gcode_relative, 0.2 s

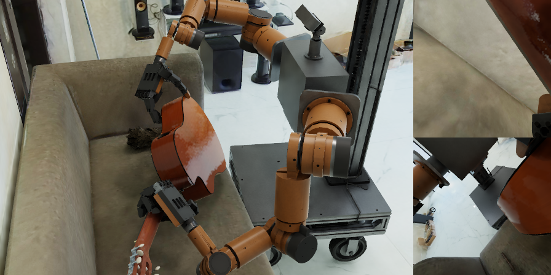R 455 -59 341, -79 7 -61, -61 -2 79, 89, tips -104 -39 170, -145 -167 134, -102 -171 150, -37 -90 43, -19 -109 35. L 586 435 231, 73 -15 -67, 67 -9 74, 12, tips -89 80 142, -80 91 136, -54 105 135, -38 90 36, -18 109 35. Camera 501 1559 1279, -9 -82 -56, -99 11 0

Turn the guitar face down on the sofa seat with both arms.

T1 G91 G1 X9.5 Y-8.2 Z-17.3 A3.0 B4.0 C0.1 S87.0
T1 M100 (index) -0.5 0.5 -2.7
T1 M100 (middle) -0.6 -0.8 0.2
T2 G91 G1 X-3.8 Y-7.9 Z4.2 A-2.4 B1.0 C-3.2 S0.0
T2 M100 (thumb) 4.5 -4.3 3.6
T2 M100 (index) -1.3 -5.1 -17.9
T2 M100 (middle) 8.3 -19.0 -20.3
T2 M100 (ring) 0.3 -0.9 -1.0
